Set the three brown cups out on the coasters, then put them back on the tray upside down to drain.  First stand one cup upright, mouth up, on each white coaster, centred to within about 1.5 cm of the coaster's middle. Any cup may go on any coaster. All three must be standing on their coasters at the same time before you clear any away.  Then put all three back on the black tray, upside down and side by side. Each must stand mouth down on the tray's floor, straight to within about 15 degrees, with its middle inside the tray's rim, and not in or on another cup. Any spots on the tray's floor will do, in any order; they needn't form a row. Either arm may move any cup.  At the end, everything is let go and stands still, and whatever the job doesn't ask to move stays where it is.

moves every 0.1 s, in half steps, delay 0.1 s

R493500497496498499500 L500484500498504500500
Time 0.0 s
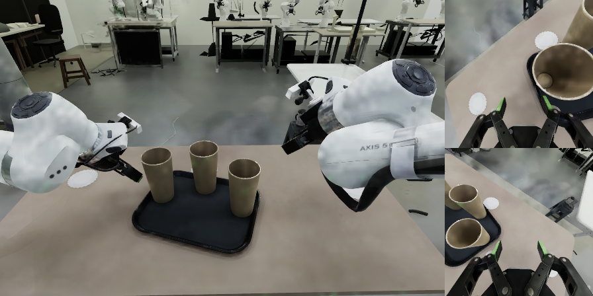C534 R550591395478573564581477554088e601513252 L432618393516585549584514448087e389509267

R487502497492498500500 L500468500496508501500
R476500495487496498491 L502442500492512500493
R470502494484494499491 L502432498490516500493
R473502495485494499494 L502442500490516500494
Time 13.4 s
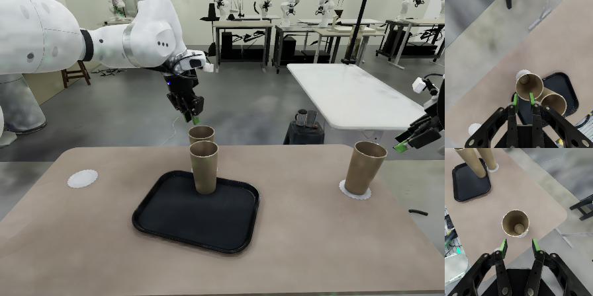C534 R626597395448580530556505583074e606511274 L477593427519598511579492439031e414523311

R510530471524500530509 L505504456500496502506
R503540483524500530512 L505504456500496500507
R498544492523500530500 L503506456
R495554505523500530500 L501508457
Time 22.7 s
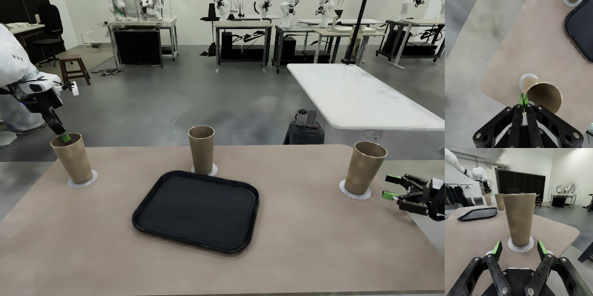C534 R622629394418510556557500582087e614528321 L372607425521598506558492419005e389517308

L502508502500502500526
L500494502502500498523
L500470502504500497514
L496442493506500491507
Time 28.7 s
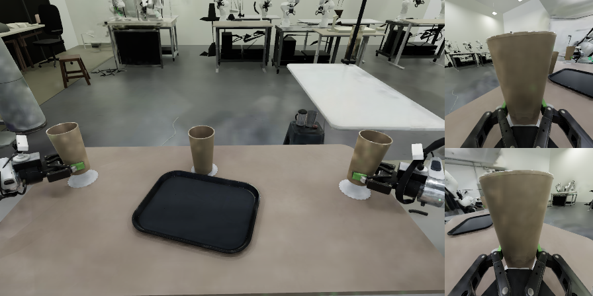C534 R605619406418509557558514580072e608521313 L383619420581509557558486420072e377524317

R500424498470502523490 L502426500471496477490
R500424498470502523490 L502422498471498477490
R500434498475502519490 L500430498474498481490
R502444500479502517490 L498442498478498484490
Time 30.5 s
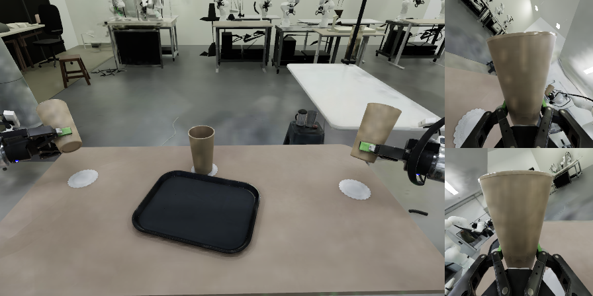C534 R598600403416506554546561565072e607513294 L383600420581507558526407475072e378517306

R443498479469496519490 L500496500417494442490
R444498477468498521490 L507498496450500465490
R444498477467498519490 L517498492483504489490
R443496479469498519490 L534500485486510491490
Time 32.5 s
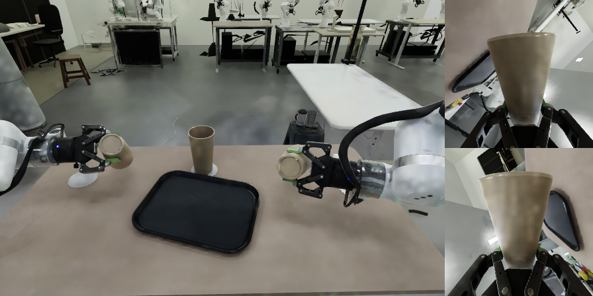C534 R537599380405504532487587452072e602510276 L430599401599504513492437577072e385517307

R445496481466496511490 L551500479473516497490
R445498479466496511490 L551500479473516499490
R445498479463496510490 L551496479475516499490
R443498479463496510490 L551498479475514499490
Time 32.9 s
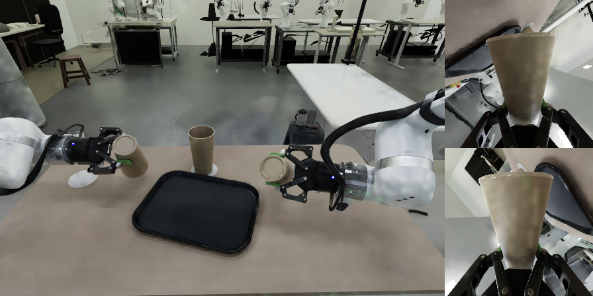C534 R525598375404503527483569430072e601510276 L441598397600503501501454589072e388518308

R443498479465496509490 L553500479474516501490
R445498481465498509490 L553498479474516503490
R445500481463496510490 L551498481474516503490
R443500479463496510490 L551500479474516503490
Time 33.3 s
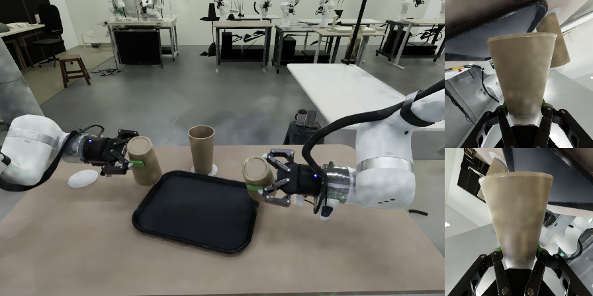C534 R513598370403502522481546413072e599510276 L452598392599503489512472595072e391519310

R443500483465496507490 L551500479474516503490
R443500481464496505490 L549502482474516503490
R443500481464496505490 L549506480475516505490
R447510482465496507490 L543518483478514504490
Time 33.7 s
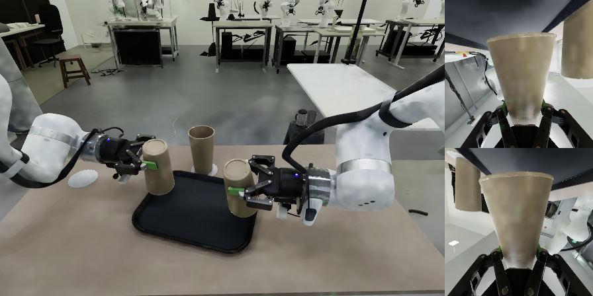C534 R501597366402502518483520403072e596510279 L463599387597501477523492597072e394521313

R448520484465496507490 L536524486483510506490
R463532489476498505490 L519532492490506502490
R476538495488498502490 L507532496496504503490
R494536499 L502528500
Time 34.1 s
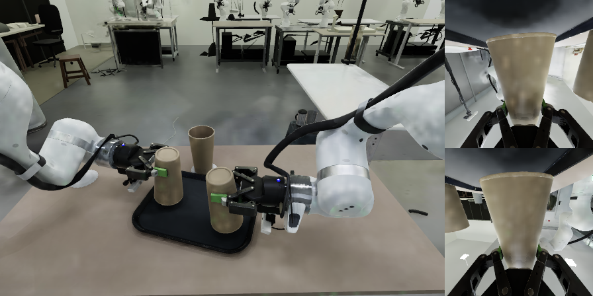C534 R493604363401502515485501401072e591511284 L469605385596501472528500596072e396523317

R498532502 L500524500
R500520502 L500518500
R500514500 L500514500
R500506502 L500504500
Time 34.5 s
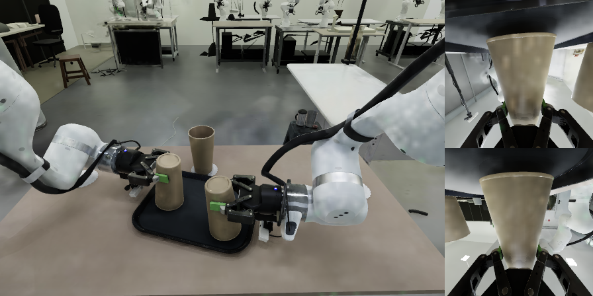C534 R492609363401501514486500401072e588512289 L469609385596501471529500596072e396525320

L500502500
R500500502498502500516 L500502498500500500516
R502502500498502500516 L500502498500500500516
R506496499500500498516 L498498498500500500516
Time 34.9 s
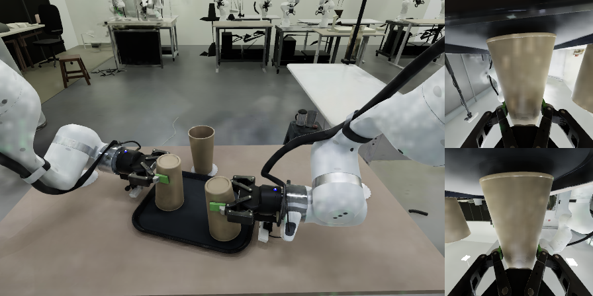C534 R493609363401501515485500401079e588512289 L469609385596501471529500596078e396525320

R510488498500500498509 L496496501500500500509
R520474496 L490488502
R527466492 L488482502
R535456493 L482476504
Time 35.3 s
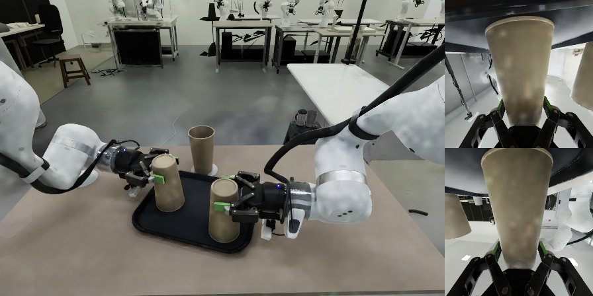C534 R496604363401502515485500401088e592511284 L467607386596501472528500596087e396525319

R539452492 L480472504
R541452492 L476468505
R539456492 L474466503
R539456492 L474468503
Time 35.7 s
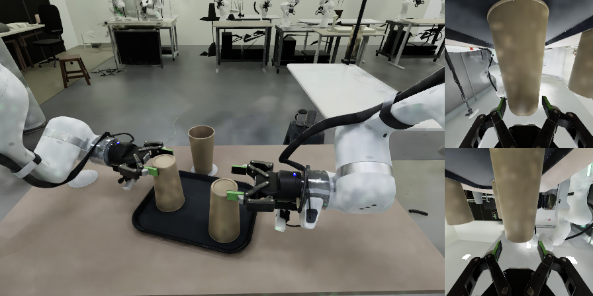C534 R503594362401501515485500401088e600510272 L463601387596501472528500596087e394523317

R539456492 L475468505
R533462491 L475468505
R525472493 L475468505
R511490496 L486482501
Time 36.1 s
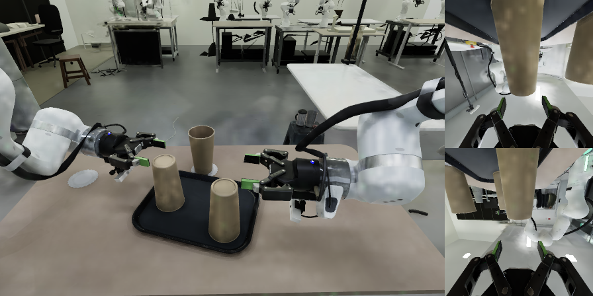C534 R509586360401502515485500401088e605511263 L458595389596501472528500596087e392522315

R506498499 L496496499
L502504498
hold
hold
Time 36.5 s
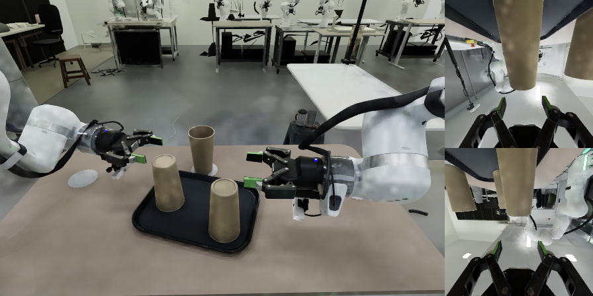C534 R510585360401502515485500401088e606511261 L457593389596501471529500596087e392521314

hold
R500502500545500493500 L491486504
R500500500589498488500 L481472506
R500502502601498485500 L473464506
R500502502601498485500 L475468505
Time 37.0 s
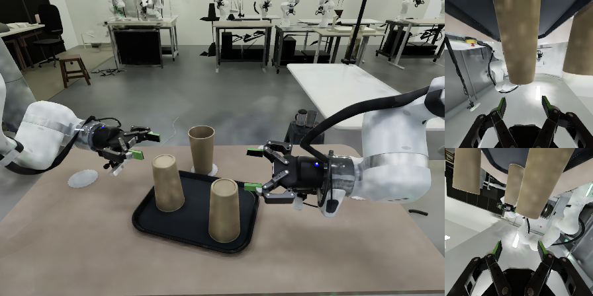C534 R510585360401502515488551415088e606511261 L454589390596501472528500596087e391520313

R500504500601498485500 L484478503
R500502500599498486500 L488484502
R500504500599500486500 L494492499
R498502500599500486500 L496496499
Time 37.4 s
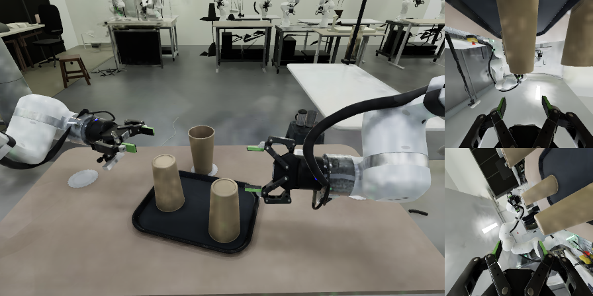C534 R511585360401502515498597475088e605511261 L451586391596501471529500596087e390520312

R498504511562500491500
R498508521522500498500
R494514540520500496500
R490520553525498495500
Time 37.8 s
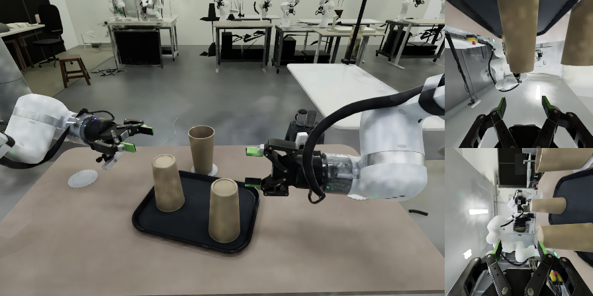C534 R510587364401502515504600509088e602511266 L451586391596501471529500596087e390520312

R492520561527498494500
R492522561529498494500
R494520560529500494500
R492520559529498494500
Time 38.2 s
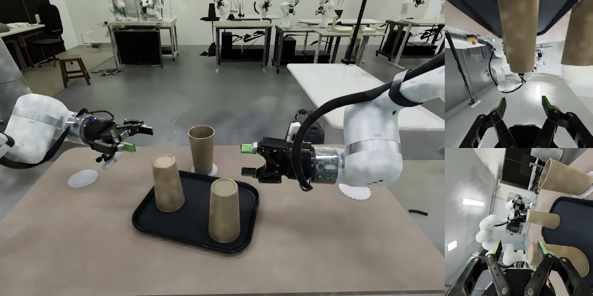C534 R508591376401504515509595530088e596510279 L451585391596501471529500596087e390520312

R492520561529498494500
R492522561529498494500
R492520559529498494500
R492520559529498494500
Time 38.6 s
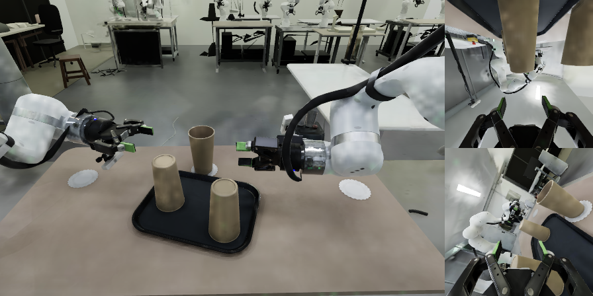C534 R507596389401506515513585551088e591512292 L451585391596501471529500596087e390520312

R492520561529498494500
R492522561529498494500
R494522558529496494500
R492522559529496494500
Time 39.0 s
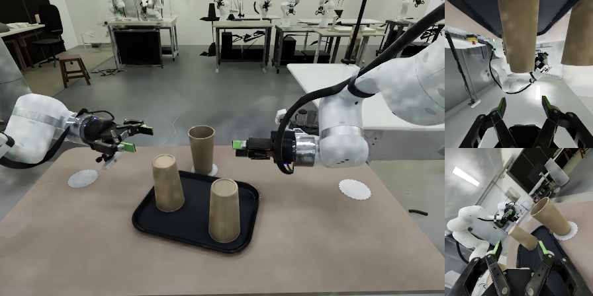C534 R506600401401507515516571569088e587516303 L451585391596501471529500596087e390520312

R492522559531498494500
R490524559531498494500
R491528557531498494500
R489532557531496494500
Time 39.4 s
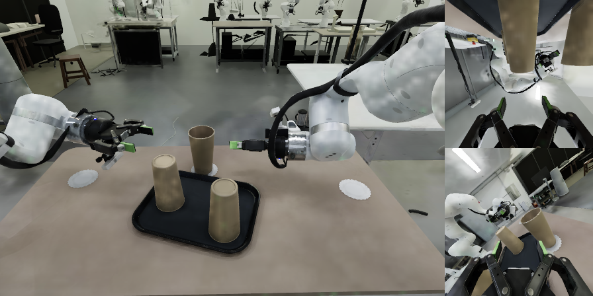C534 R504605413402509515518551584088e583522313 L451585391596501471529500596087e390520312

R488540549533496493500
R487542546533496493500
R485548538534496495500
R484548532532498496500
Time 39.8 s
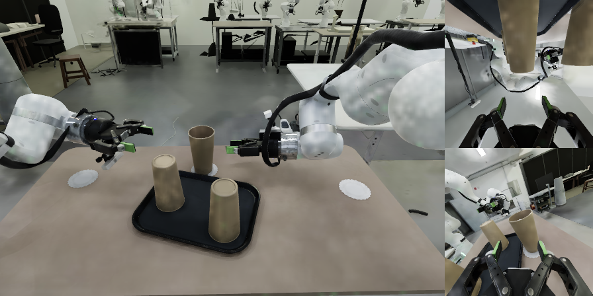C534 R502614423402511515517527595088e580528322 L451585391596501471529500596087e390520312

R489532517520498498500
R491526508516500499500
R491524508516500499500
R489534508514500499500
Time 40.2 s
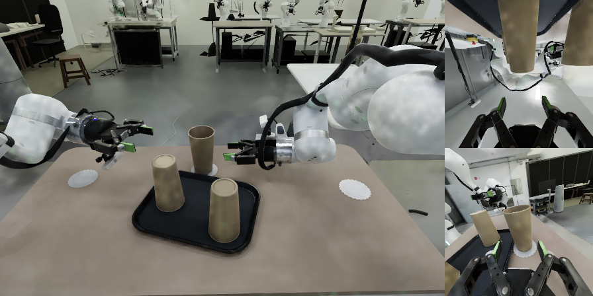C534 R500621425402511515517513598088e578533327 L451585391596501471529500596087e390520312

R489528508512498500500
R493516506510498500500
R495514503508500500500
R496514501508500500500
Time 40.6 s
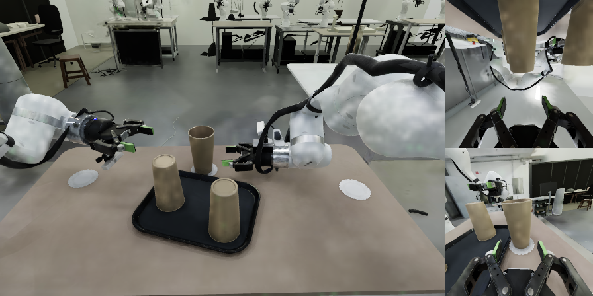C534 R499626426402511515515506599088e577536330 L451585391596501471529500596087e390520312

R494514501506500501500
R495512503506500499500
R495514503506500499500
R496508503
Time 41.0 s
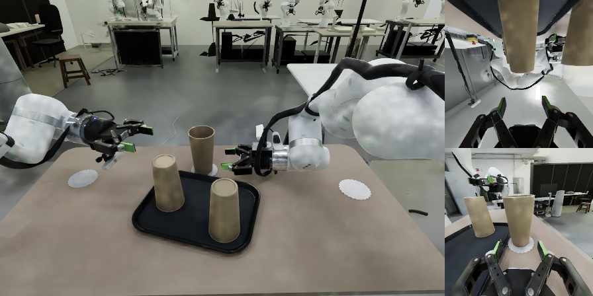C534 R498628426402511515515501599088e576537331 L451585391596501471529500596087e390520312

R496504503
hold
hold
hold
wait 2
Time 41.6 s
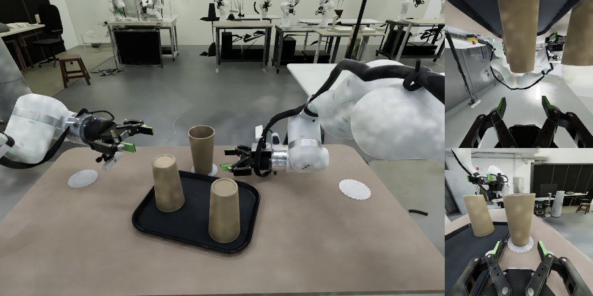C534 R498629426402511515515501599088e576538331 L451585391596501471529500596087e390520312

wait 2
R490504500
R482508502
R462516506
R451520510
